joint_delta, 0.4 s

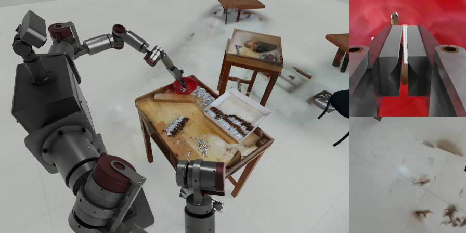R joints 135 -27 -87 -122 83 131 12, 312 -474 150, 28 -1 -96, 61 -77 19, 82. L joints 2 58 22 -68 -73 44 -77, 661 301 58, 49 -9 -87, 14 -98 17, 4. Camera 96 -659 917, 31 61 -73, 89 -45 0

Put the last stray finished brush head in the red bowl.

L416547474567354641570511
